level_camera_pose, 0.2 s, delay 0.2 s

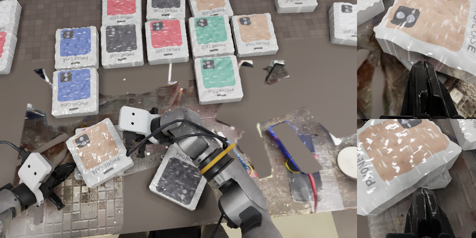R -120 636 207, -75 66 3, 5 1 100, 0. L -242 637 138, 53 56 63, 77 -1 -64, 0. Camera 680, 0 93 37, 100 0 0
R470659302425566503505501600000 L440659284553556563577499436000

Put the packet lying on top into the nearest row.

R468661300425566503504501600000 L442661286553556563577498437000
